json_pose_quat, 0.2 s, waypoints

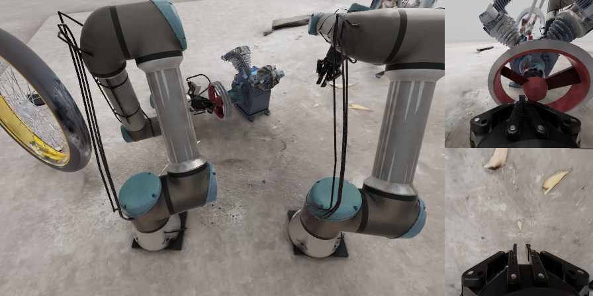R 665 -392 134, -15 25 -96, -86 -51 0, 25. L 576 90 70, 53 -69 -50, -80 -60 -1, 0. Camera -334 -3 754, 68 6 -73, 5 -100 -3
{"right": {"position": [0.665, -0.392, 0.134], "rotation": [0.073, -0.859, 0.490, 0.131], "gripper": 0.025}, "left": {"position": [0.576, 0.090, 0.070], "rotation": [0.220, 0.773, -0.388, 0.451], "gripper": 0.000}}

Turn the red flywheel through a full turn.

{"left": {"position": [0.558, 0.079, 0.062], "rotation": [0.221, 0.774, -0.388, 0.450]}}
